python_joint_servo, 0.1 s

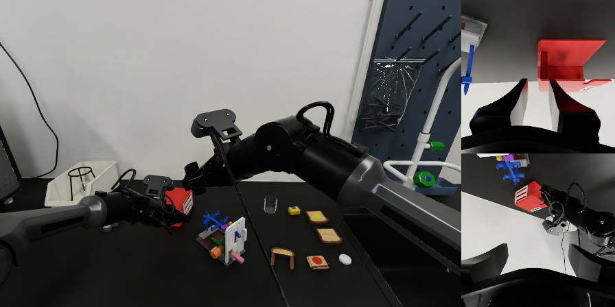R joints 40 105 -110 0 46 0, 397 29 316, 65 51 -56, -63 77 -3, 85. L joints -16 117 -84 14 19 -18, 530 169 103, 75 -15 -64, 19 98 -1, 23. Camera -1 -16 531, 92 0 -39, 0 -100 0
right.servo_j([0.702, 1.834, -1.918, 0.004, 0.809, 0.001])
right.gripper.move(0.085)
left.servo_j([-0.283, 2.047, -1.473, 0.243, 0.333, -0.322])
left.gripper.move(0.023)

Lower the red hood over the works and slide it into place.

right.servo_j([0.701, 1.834, -1.916, 0.007, 0.807, -0.006])
right.gripper.move(0.086)
left.servo_j([-0.279, 2.079, -1.498, 0.242, 0.324, -0.323])
